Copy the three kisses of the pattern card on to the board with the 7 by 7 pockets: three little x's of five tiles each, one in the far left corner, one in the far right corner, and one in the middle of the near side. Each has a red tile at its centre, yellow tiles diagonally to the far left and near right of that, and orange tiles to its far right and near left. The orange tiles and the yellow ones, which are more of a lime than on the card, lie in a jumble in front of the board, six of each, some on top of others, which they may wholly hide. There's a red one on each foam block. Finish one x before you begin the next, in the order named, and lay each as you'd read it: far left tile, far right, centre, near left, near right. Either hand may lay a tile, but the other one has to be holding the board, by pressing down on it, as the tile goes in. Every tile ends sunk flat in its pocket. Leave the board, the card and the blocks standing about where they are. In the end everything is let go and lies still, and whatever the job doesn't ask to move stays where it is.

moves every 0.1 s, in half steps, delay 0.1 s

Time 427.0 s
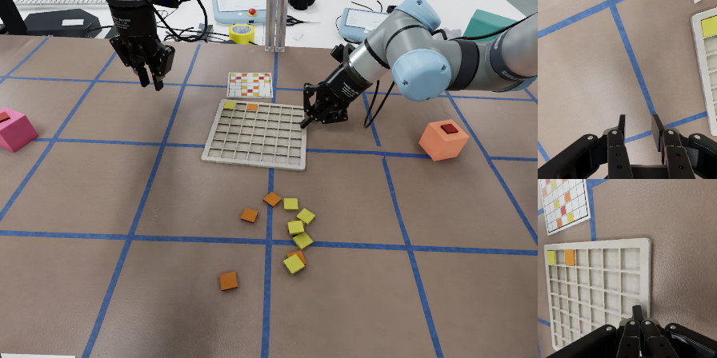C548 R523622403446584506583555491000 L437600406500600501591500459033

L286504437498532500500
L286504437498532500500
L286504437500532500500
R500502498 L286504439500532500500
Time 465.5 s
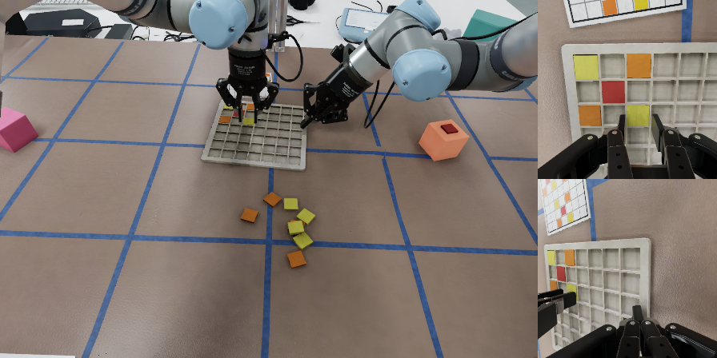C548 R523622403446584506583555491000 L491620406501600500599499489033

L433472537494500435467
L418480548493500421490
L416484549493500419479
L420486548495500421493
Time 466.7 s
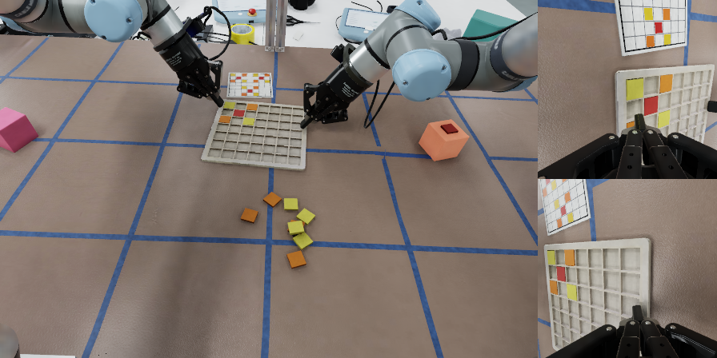C548 R523622403446584506583555491000 L475616415554584494584446490000

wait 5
R501498496
R501494496 L500502500
R500478492496504499500 L500508500
R499462485497508497500 L498516500
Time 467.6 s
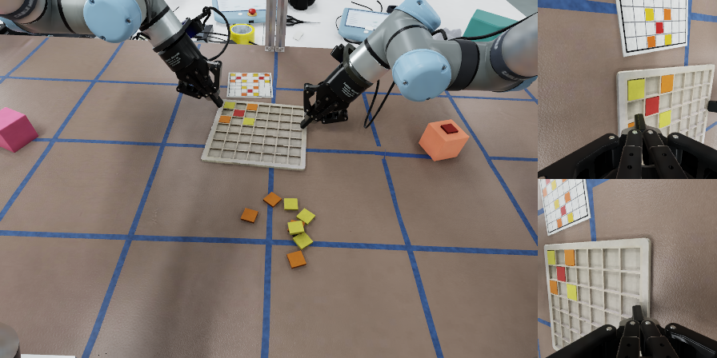C548 R523622402446584506583555491000 L475617415554584494583446490000

R493456466491524494500 L498522500
R487456446488540489500 L498526500
R479466418480560481533 L498524500
R474476394474578476533 L498520500
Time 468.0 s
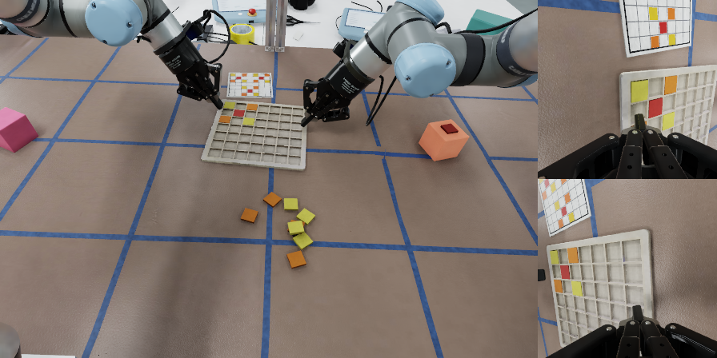C548 R523618399448585508583552482000 L475619415554584494583446490000

R471486377471590473533 L498514500
R468490364468600470532 L498508498
R467494358468604469516 L498506498
R468494354466606468500 L500504498
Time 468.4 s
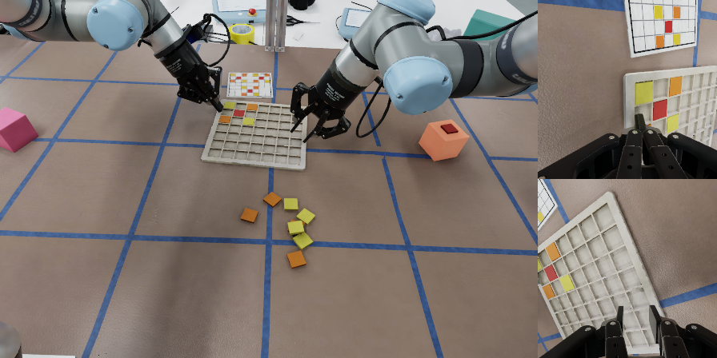C548 R520616385462592512576539448032 L475620415554584494583446490000

R469494352466608468500
R469494352466608468500
R469496352468606469500
R468496354468604469500
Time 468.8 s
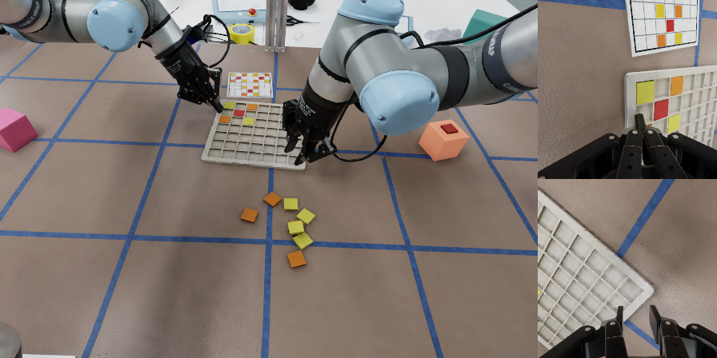C548 R515616368480597511549519415032 L475621415554584494583446490000

R473496369471592471500
R475496386475580474500
R483496417481558482500
R488496444488540487500
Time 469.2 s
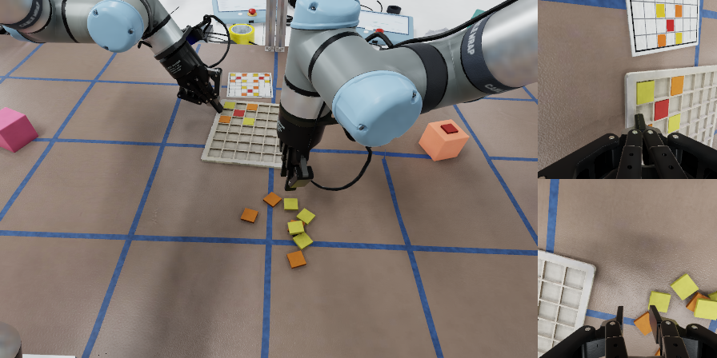C548 R512616352495600503513503401032 L475621415554584494583446490000

R493496468493524492500
R496496483497514495500
R496496491498506498500
R497496495
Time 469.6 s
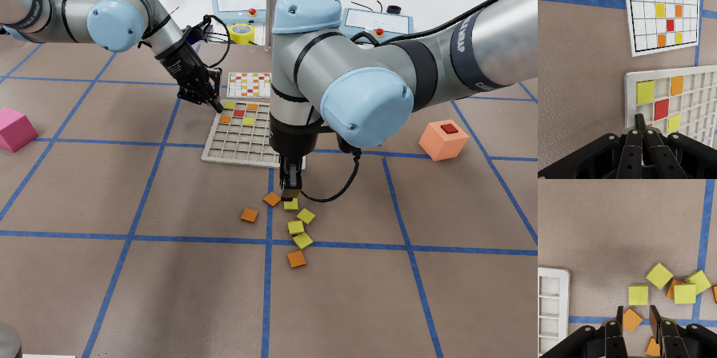C548 R511616346499600499500499400032 L475621415554584494583446490000

R498496498
R498496500
R500496500
R500496502
hold
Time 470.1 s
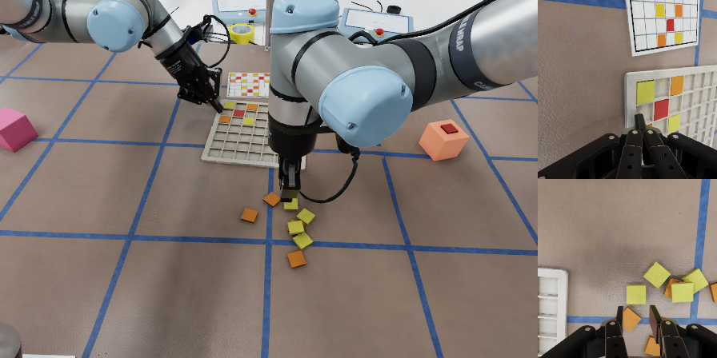C548 R511616346500600499499499400032 L475621415554584494583446490000

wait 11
L498502500
L498504500
L500504500
L500506500
L500506500
L498508500
L498508498
L498508498
L498506498
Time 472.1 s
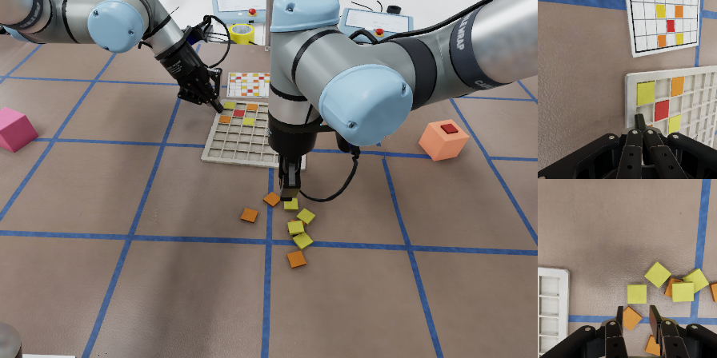C548 R511616346500600499499499400032 L475621415554584494583446490000

L498508498
L498508498
R503506497 L498508498
R507514495 L498508498
R507514495 L498506498
R511518496 L498506498
R511522496 L498506498
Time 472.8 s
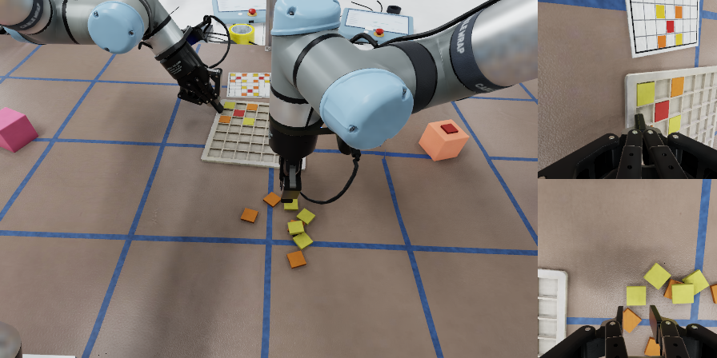C548 R511617346500600499499499400032 L475621416554584494583446490000

R513524497 L498506498
R511528496 L498506498
R509526498 L498506498
R506526499 L498506498
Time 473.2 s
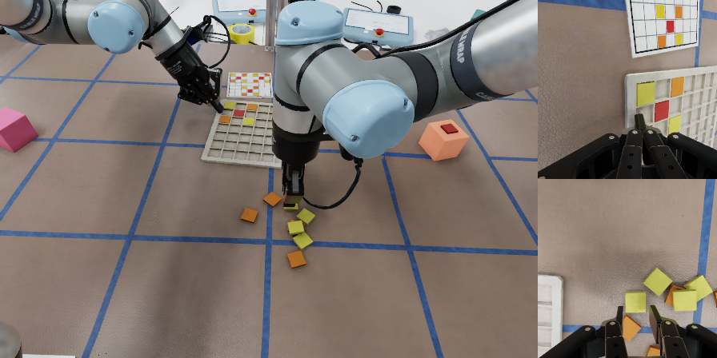C548 R513620345500600499499499400032 L475621416554584494583446490000

R504522499 L498506498
R502520500 L498506498
R502516500 L498504498
R500514500 L498504498
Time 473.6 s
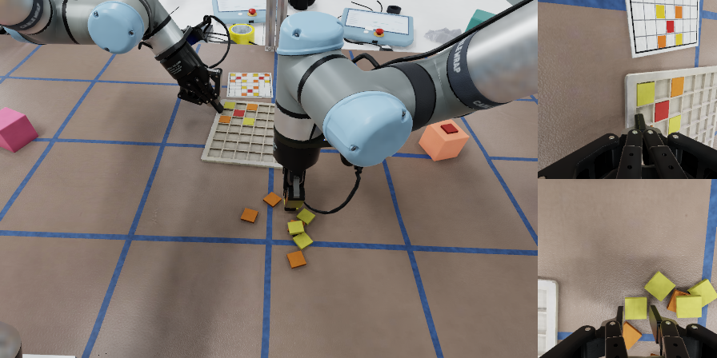C548 R513622345500600499499499400032 L475621416554584494583446490000

R500512500 L498504498
R500510500 L498504498
R500508498 L498504498
R500508498 L498504498
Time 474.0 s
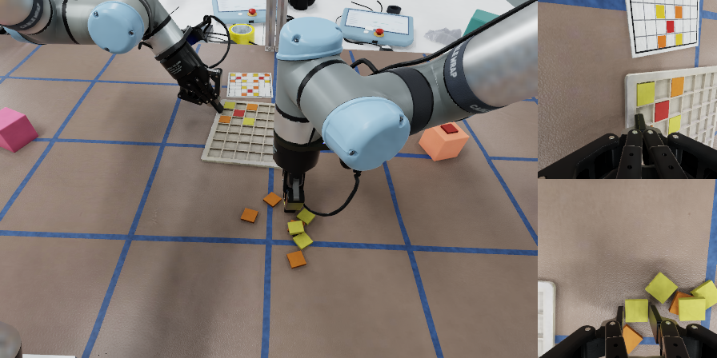C548 R513624345500600499499499400032 L475621416554584494583446490000

R500508498 L498504498
R500508500 L498504498
R500510498 L498504498
R502510498 L498504498
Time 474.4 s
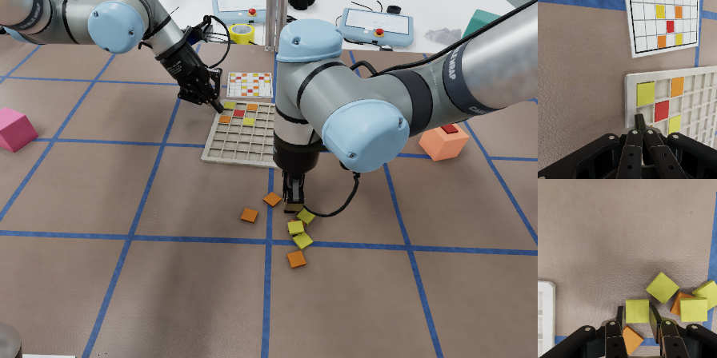C548 R513624346500600500499500400032 L475621416554584494583446490000

R500500500 L498504498
L498504498
L498504498
R500498500 L498502498
hold
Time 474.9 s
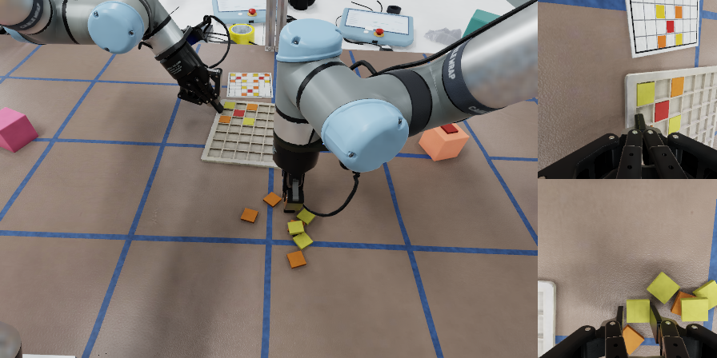C548 R513624346500600499499499400032 L475621416554584494583446490000

hold
hold
R500496500 L498502498
R500492500 L498502498
R500494500 L498504498
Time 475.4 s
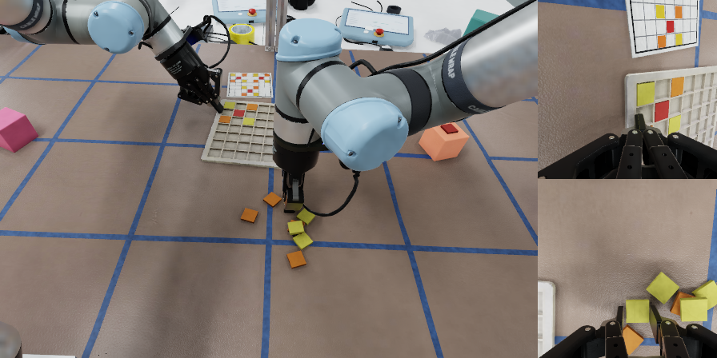C548 R513624346500600499499499400032 L475621416554584494583446490000

R500496500 L498504498
L498504498
L498504498
L498504498
L498504498
L498504498
L498504498
L498504498
L498504498
L498504498
L498504498
R500500500502500500468 L498504498
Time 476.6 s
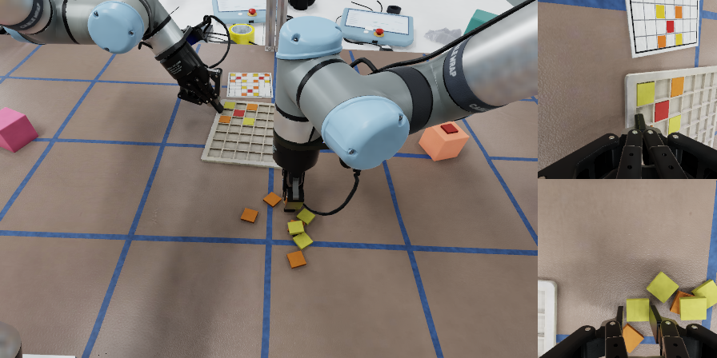C548 R513623346500600499499499400032 L475621416554584494583446490000

R500500500502500500468 L498504498
R500500500502500500468 L498506498
L498506498
R500500500500500500476 L498506498
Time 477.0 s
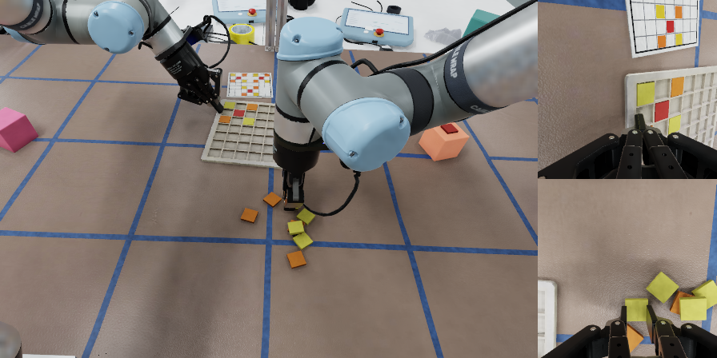C548 R513623346500600500499500400024 L475621416554584494583446490000

R500500500500500500476 L498506498
R500500500500500500476 L498506498
L498506498
L498506498
L498506498
L498506498
L498506498
L498506498
R500496500 L498506498
R500490500 L498506498
R499474504500498500490 L498506498
R500458508498496500490 L498504498
R497450534500480500490 L498504498
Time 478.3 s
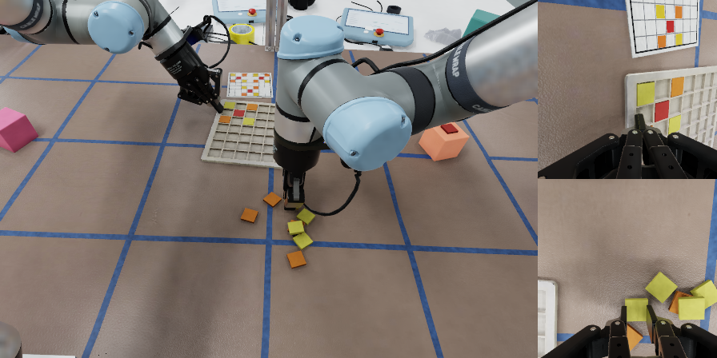C548 R513622346500600500500500400024 L475621416554584494583446490000

R495448560500466500490 L498504498
R494460603500442500490 L498504498
R491472637500422500490 L498504498
R490486668500406500490 L498504498
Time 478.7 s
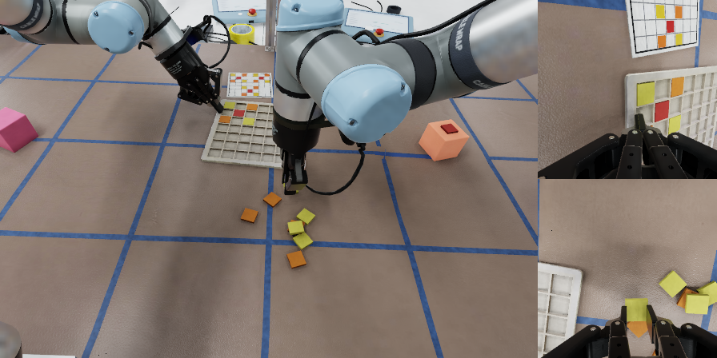C548 R512617352500600500512500401024 L475621416554584494583446490000

R488494688500394500490 L498504498
R487498700500388500490 L498504498
R488500706500384500490 L498504498
R488500708500382500490 L498504498
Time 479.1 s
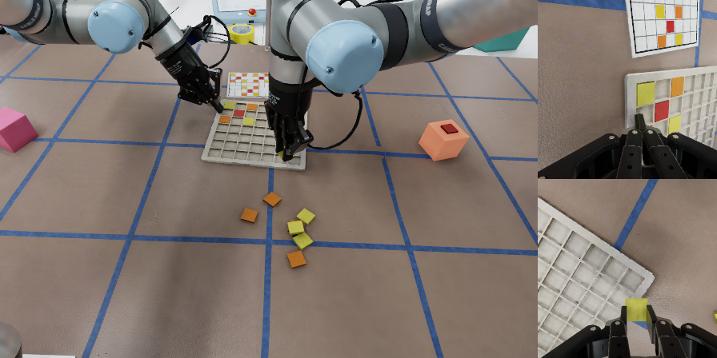C548 R511615376500600500557500418024 L475621416554584494583446490000

R487502710500380500490 L498504498
R489502702500384500490 L498504498
R488502696500386500490 L498504498
R491512666500404500490 L498504498
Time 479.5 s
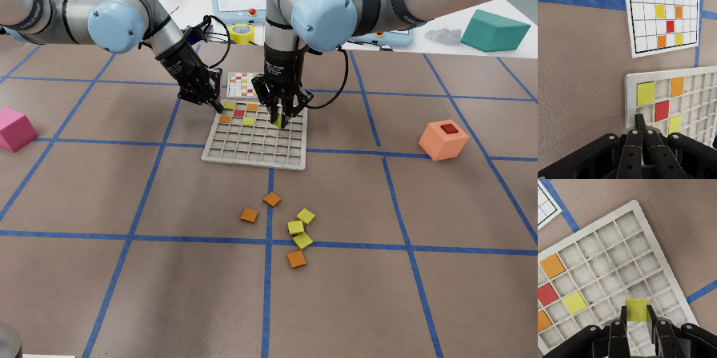C548 R509615398500600500586500449024 L475621416554584494583446490000

R492522640500420500490 L498504498
R495528597500444500490 L498504498
R499530563500464500490 L498504498
R500524537500480500490 L498504498
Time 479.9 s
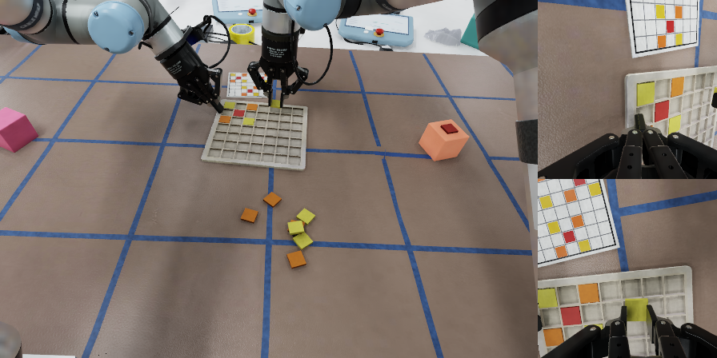C548 R508616416500600500598500482024 L475621416554584494583446490000

R500516518500490500490 L498504498
R500510510 L498504498
R501506504 L498504498
R502506502 L498504498
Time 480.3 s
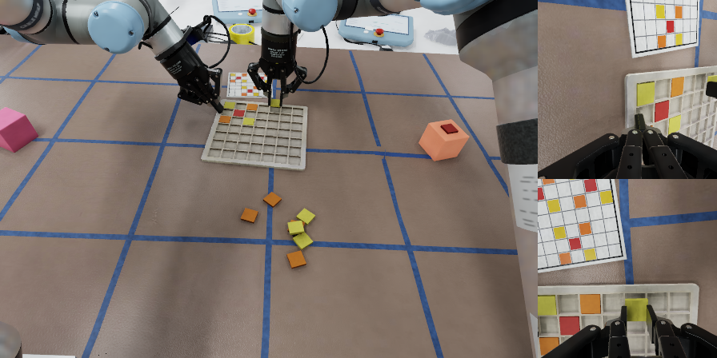C548 R508618419500600500599500488024 L475621416554584494583446490000

R502504502 L498504498
R502504502 L498504498
L498504498
L498504498
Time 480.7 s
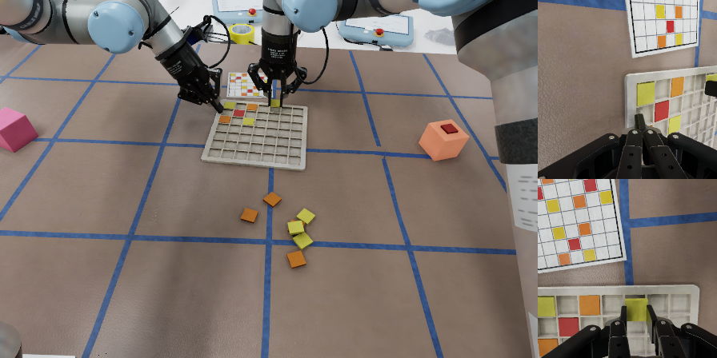C548 R508619419500600500599500489024 L475621416554584494583446490000

L498504498
L498504498
L498504498
R498504498 L498504498
R499510496 L498504498
R499516496 L498504498
R497520495 L498504498
R499520496 L498504498
R499516496 L498504498
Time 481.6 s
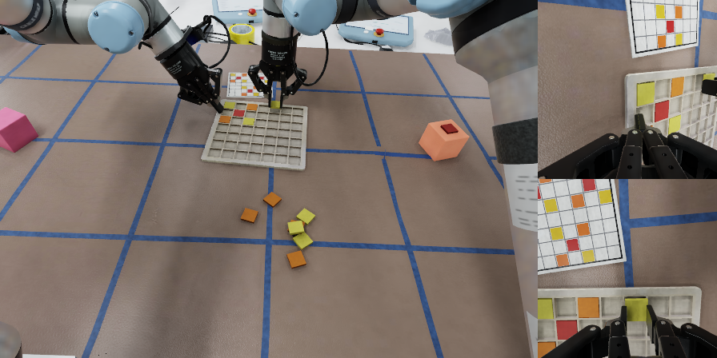C548 R508620419500600500599500489024 L475621416554584494583446490000

R499512496 L498502498
R499508496 L498502498
R498504498 L498504498
R498504498 L498502498
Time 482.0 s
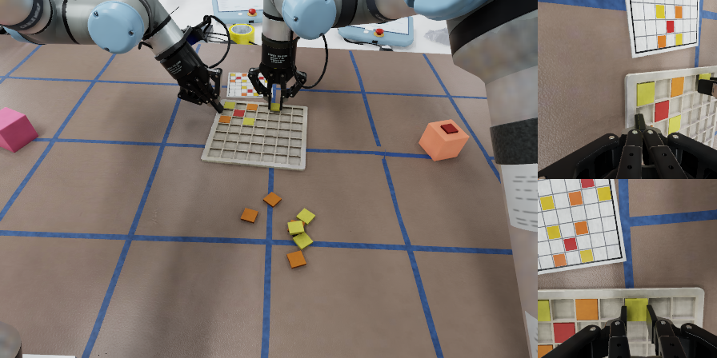C548 R508622419500600500599500489024 L475621416554584494583446490000

L498502498
L498502498
L498502498
L498502498
L498502498
L498502498
R500498500500500500514 L498502498
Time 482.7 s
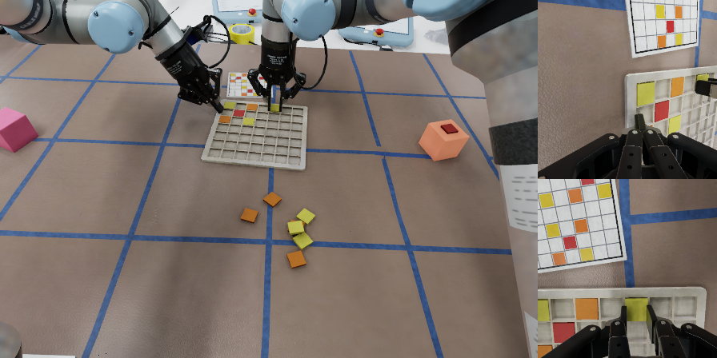C548 R508622419500600500599500489025 L475621416554584494583446490000

R500498500500500500509 L498502498
R500498500500500500509 L498502498
R500498500500500500509 L498502498
L498504498
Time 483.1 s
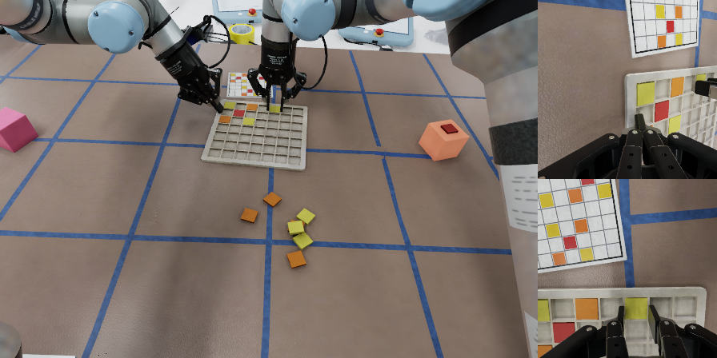C548 R508622419500600500599500489032 L475621416554584494583446490000

L498504498
L498504498
L498504498
L498504498
L498504498
L498504498
L498504498
R500494500 L498504498
R500488500 L498504498
R500472490 L498504498
R500458480500498500500 L498504498
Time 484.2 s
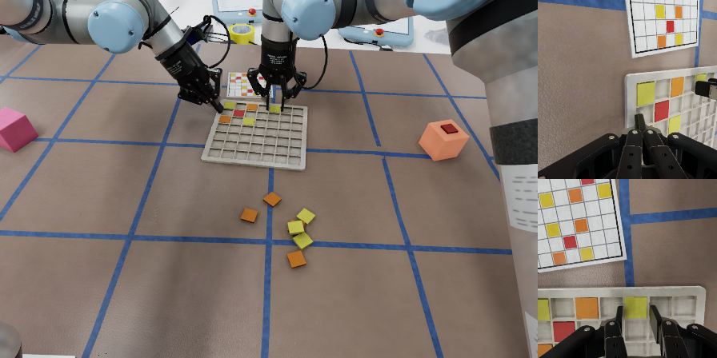C548 R508622418500600500599500489033 L475621416554584494583446490000

R505458440500494500500 L498504498
R509464404500488500500 L498504498
R511476355500484500500 L498504498
R514486321500480500500 L498504498
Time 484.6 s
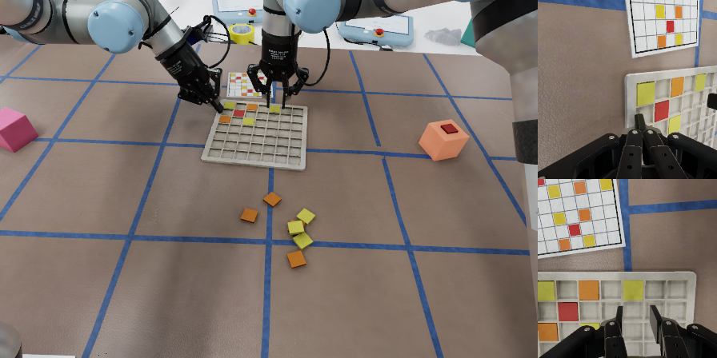C548 R508616411500600500600500491033 L475621416554584494583446490000

R516494295500478500500 L498504498
R517500279500476500500 L498504498
R519502271500474500500 L498504498
R520502267500474500500 L498504498
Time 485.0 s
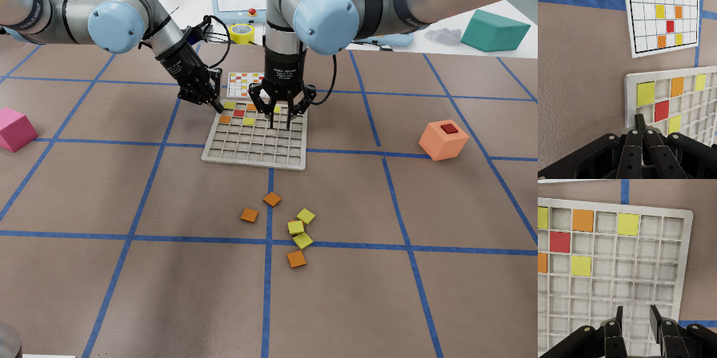C548 R510615387500600500600500501033 L475621416554584494583446490000

R520502265500474500500 L498504498
R521502263500474500500 L498504498
R519504263500474500500 L498504498
R519504263500474500500 L498504498
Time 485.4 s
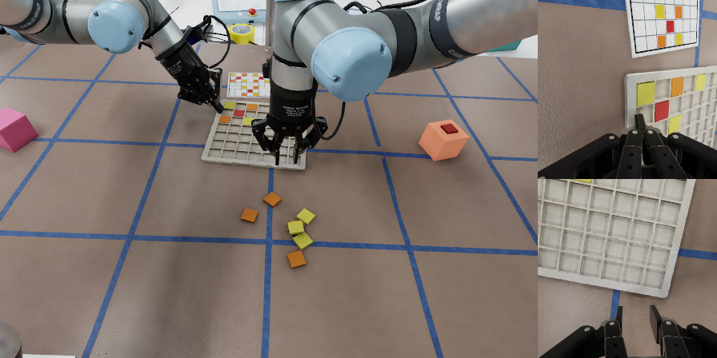C548 R512615362500600500599500510033 L475621416554584494583446490000

R520504265500474500500 L498504498
R519504269500474500500 L498504498
R518504293500478500500 L498504498
R517504317500480500500 L498504498
